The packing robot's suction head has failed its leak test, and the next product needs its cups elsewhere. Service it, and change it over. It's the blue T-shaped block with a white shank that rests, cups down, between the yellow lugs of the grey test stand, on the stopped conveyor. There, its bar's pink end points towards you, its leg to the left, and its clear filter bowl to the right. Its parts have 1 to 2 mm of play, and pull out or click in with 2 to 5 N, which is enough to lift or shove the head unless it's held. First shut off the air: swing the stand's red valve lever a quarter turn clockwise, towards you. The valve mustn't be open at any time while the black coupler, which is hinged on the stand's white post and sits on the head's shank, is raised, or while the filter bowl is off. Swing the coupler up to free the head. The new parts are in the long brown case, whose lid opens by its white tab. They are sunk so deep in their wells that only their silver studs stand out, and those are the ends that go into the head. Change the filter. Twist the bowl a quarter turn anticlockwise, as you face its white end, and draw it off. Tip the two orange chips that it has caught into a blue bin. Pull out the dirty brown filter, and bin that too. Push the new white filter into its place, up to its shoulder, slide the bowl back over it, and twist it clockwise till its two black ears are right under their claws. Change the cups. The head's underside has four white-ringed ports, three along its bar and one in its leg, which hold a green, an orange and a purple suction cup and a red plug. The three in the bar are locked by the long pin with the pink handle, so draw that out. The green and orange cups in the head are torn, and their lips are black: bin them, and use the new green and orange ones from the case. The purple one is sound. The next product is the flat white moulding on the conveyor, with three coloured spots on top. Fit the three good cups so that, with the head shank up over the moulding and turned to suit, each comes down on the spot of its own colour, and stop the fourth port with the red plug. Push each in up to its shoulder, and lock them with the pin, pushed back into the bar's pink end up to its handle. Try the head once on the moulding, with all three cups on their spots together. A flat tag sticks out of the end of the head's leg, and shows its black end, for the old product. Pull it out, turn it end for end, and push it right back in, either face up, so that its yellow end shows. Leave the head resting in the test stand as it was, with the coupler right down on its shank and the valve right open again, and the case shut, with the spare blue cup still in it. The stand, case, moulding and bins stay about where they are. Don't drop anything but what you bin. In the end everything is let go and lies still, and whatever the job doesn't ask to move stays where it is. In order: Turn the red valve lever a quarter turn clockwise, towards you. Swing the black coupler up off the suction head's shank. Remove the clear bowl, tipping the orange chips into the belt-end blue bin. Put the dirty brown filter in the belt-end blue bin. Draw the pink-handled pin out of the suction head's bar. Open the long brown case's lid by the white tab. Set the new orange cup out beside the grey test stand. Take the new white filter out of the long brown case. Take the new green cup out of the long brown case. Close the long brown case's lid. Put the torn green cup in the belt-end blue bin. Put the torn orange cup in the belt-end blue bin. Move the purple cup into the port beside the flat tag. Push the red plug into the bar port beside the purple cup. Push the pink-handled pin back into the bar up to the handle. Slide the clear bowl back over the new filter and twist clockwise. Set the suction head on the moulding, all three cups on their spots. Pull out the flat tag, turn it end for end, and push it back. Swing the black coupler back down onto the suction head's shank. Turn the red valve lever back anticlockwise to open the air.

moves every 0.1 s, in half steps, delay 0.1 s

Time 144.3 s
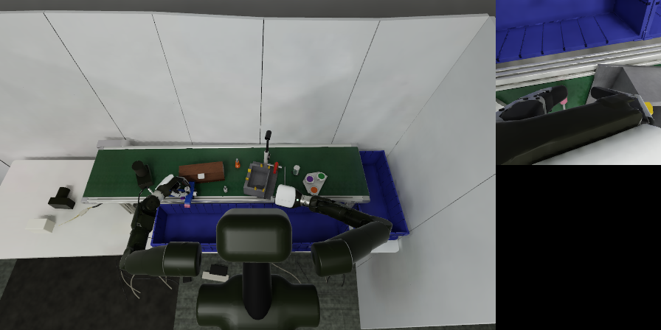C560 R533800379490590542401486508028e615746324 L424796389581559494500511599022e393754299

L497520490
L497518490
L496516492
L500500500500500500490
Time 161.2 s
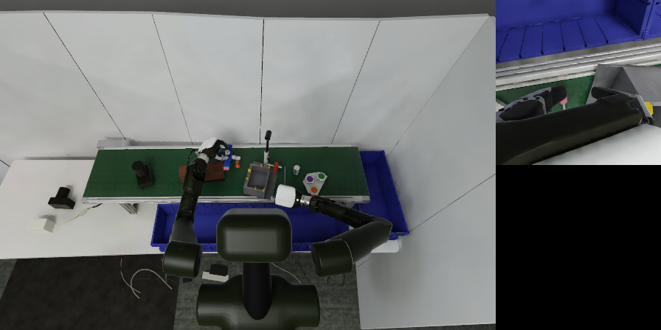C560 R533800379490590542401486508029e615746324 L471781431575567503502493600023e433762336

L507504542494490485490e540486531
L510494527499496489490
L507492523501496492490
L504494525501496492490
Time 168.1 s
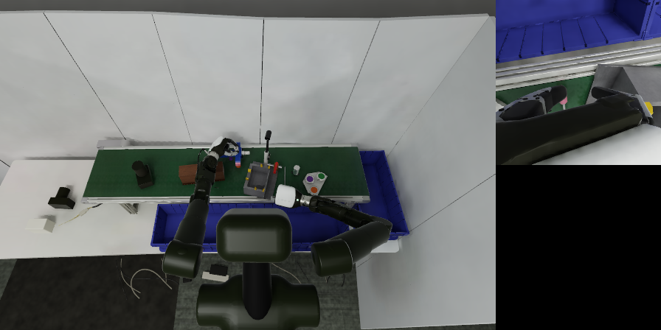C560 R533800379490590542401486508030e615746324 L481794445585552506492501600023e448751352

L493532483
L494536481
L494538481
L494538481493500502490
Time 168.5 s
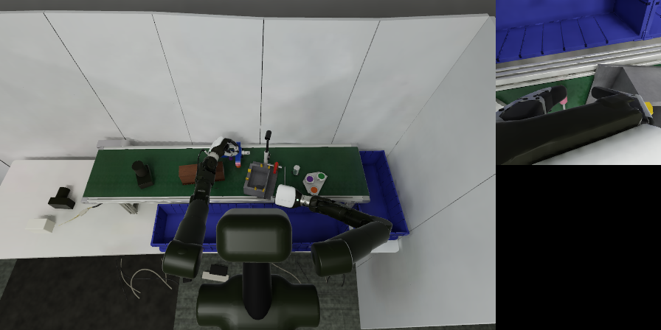C560 R533800379490590542401486508030e615746324 L481794445585552507492499600023e448752351

L494536481491500501490
L500500500500500500490
hold
L499506497
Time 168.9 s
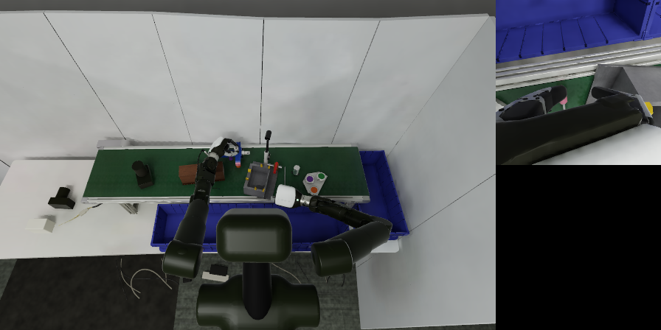C560 R533800379490590542401486508030e615746324 L481794445585551508492498600023e448752351

L499508496
L500480494
L500452494
L512428483506504500490
L525412475515506501490
L537412460517508499490
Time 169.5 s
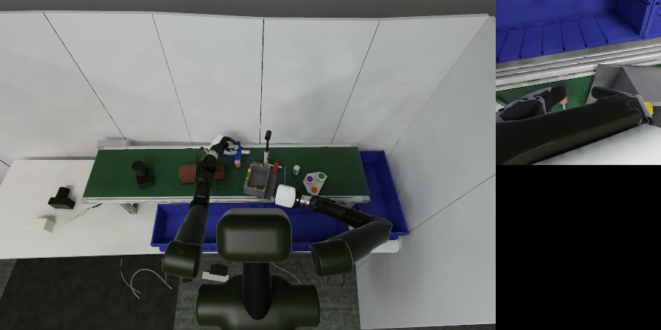C560 R533800379490590542401486508030e615746324 L482786442585553506493499600023e448757346

L543418449515510499490
L545422441515512501490
L546422440515512501490
L545436441511512499490e536522470
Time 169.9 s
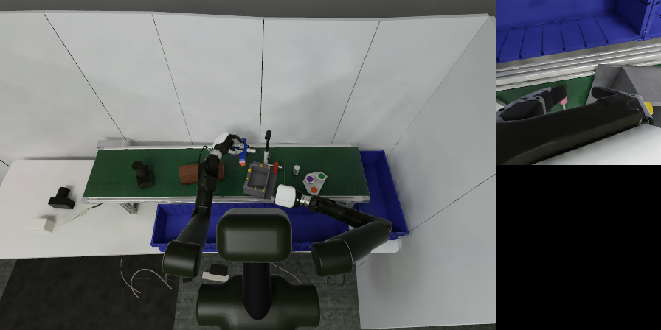C560 R533800379490590542401486508030e615746324 L490771433585553504501491600023e450763339

L545452443506512500490e545518473
L532468462501506496490
L533482460497506497490
L536494449494508500490
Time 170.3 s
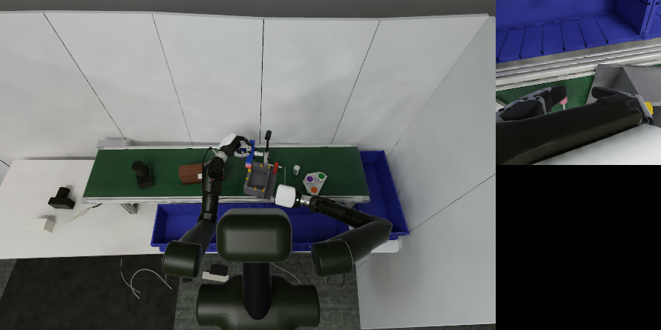C560 R533800379490590542401486508030e615746324 L498763423585553499508488599023e456766334

L543514441489510501490e548514470
L547522444487512500490e555512470
L541520455489510496490
L528516467492506499490
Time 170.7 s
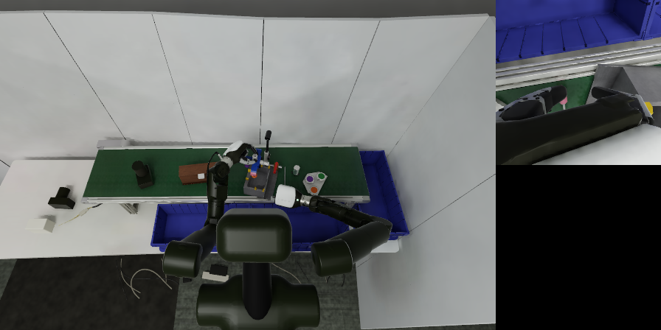C560 R533800379490590542401486508030e615746324 L505766413583554490515496599023e462768330

L520516473492504499490
L519514475492504499490e524504485
L518512479494504500490e525502488
L516506484
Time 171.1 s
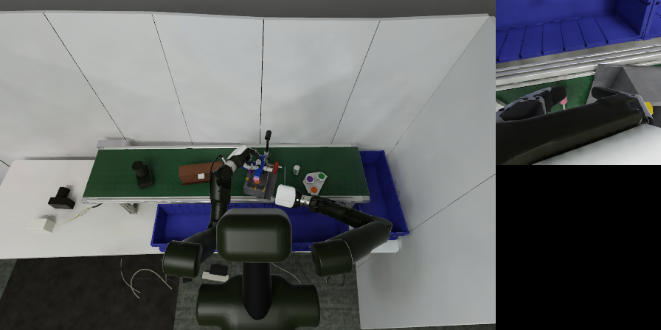C560 R533800379490590542401486508030e615746324 L509769408583554484518502598023e465769327

L511506487498502499490
L508506488496504499490
L511506487
L511506487496502499490
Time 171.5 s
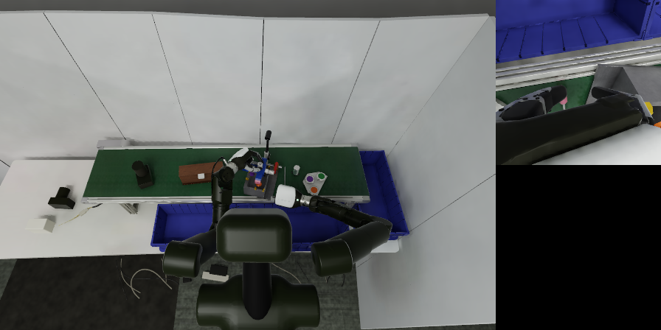C560 R533800379490590542401486508030e615746324 L510771406583553482519504598023e467770326

L510506489
L506502494
L503500497
hold
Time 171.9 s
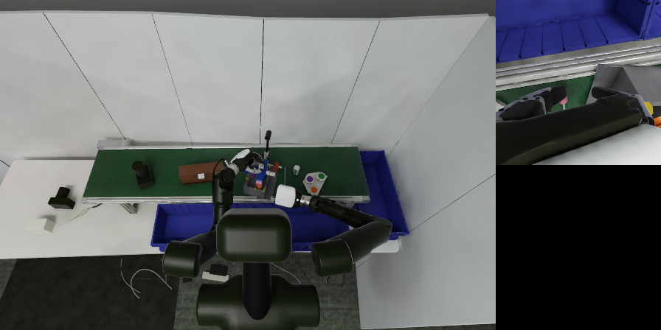C560 R533800379490590542401486508030e615746324 L512772405582553480520505598023e468770324

hold
L501504498504498499490
L499510497507496498490
L499514497509498499490
L501516496
L501516496
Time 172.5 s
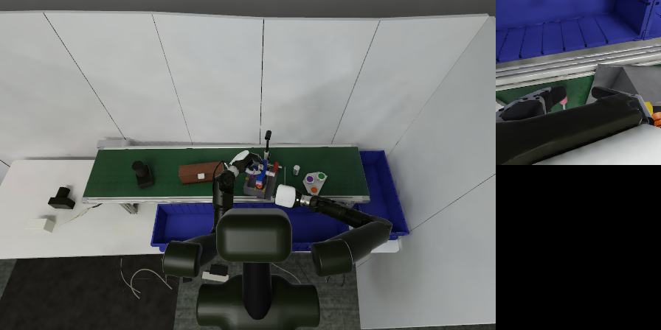C560 R533800379490590542401486508030e615746324 L511773405583553485517501598023e468771322

L503514497
L503514499
L503514499
L503514499
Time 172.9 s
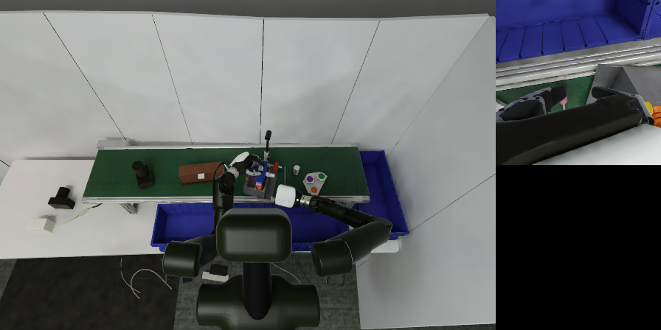C560 R533800379490590542401486508030e615746324 L511775404583553485518500598023e468772321

L503518499
L501520496
L503516499
L503514499
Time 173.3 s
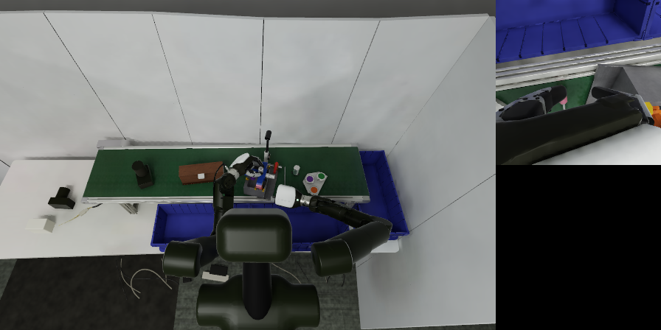C560 R533800379490590542401486508030e615746324 L511778404583553485518501598023e468772320

L503516499
L503512499
L503512499
L503512499
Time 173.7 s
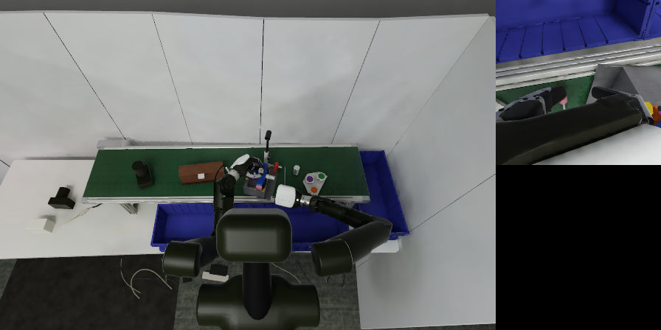C560 R533800379490590542401486508030e615746324 L511781404583553485518501598023e468773319

L503512499
L503512499
L503514499
L501510498
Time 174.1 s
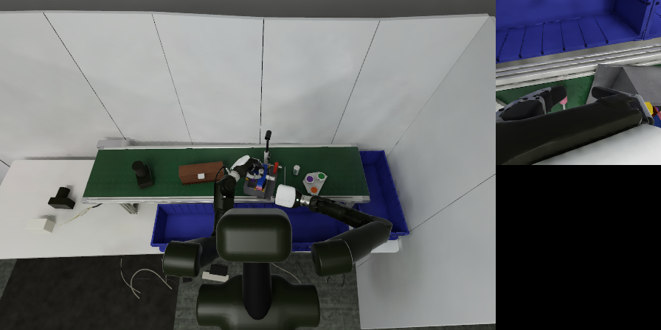C560 R533800379490590542401486508030e615746324 L512783404583553485517501598023e468773319

L501512498
L501514498
L501512498e484504499
L499514496e482504498
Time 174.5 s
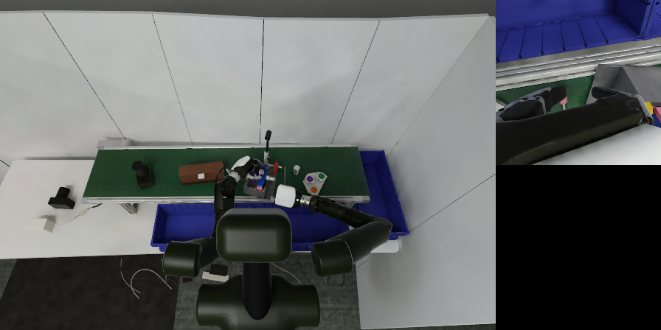C560 R533800379490590542401486508030e615746324 L512785404583553485517500598023e468773318

L501518496
L499516497
L499510496
L499508496
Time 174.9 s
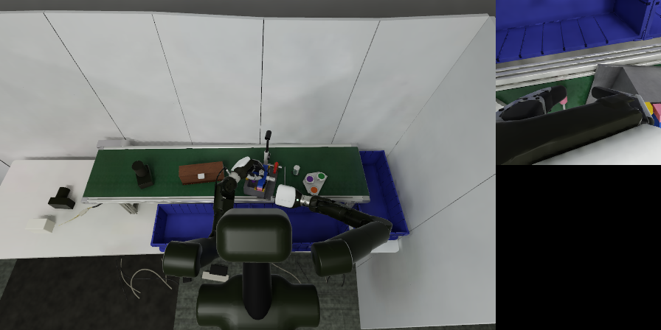C560 R533800379490590542401486508030e615746324 L512786404584553485517499598023e466773318

L501508496
L501506498
L501506498
L501506498
L501506498
L501504498
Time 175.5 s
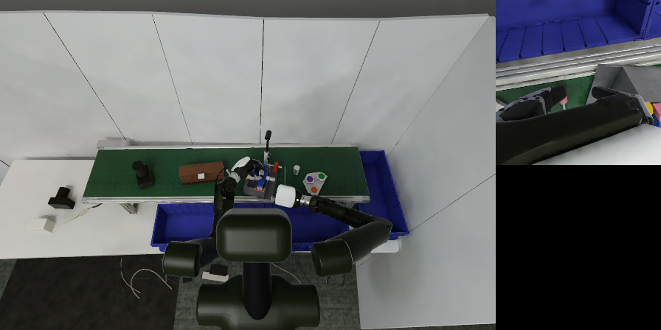C560 R533800379490590542401486508030e615746324 L512786404583553486518499598023e466774318

L501504498
hold
R509506522
R519512544
R524516559
R522516560
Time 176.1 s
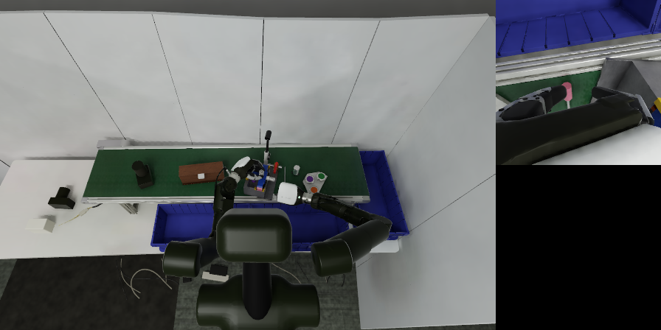C560 R537802384491590542401487508030e614745327 L512786404583553486518499598023e466773318

R519516561503500499500
R521514558e479486544
R512508538e486484535
R506504519
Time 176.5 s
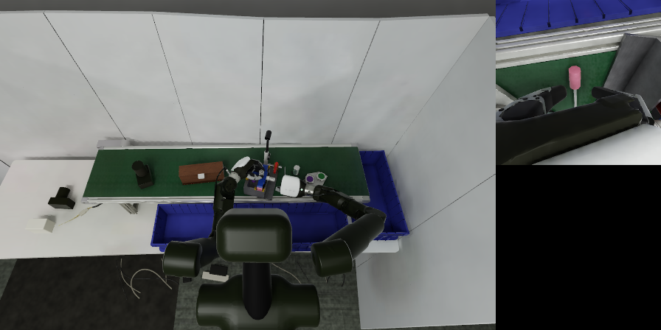C560 R541805395491590542401487508030e611744332 L512786404583553486518499598023e466773318

R498500506
R495514502
R496526505
R497524503
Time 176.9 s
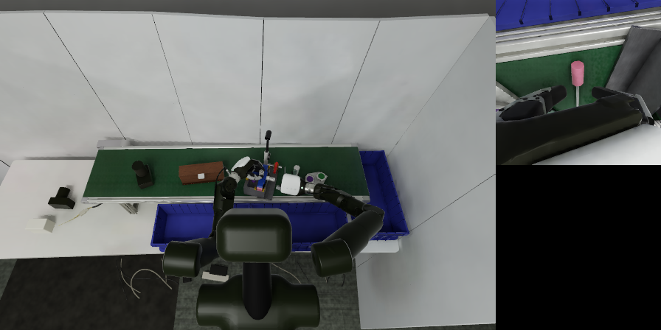C560 R541806397491590543401487507030e610744335 L512786404583553486518499598023e466773318

R497522503500500500496
R497522503
R497522503
R497520501e487502513
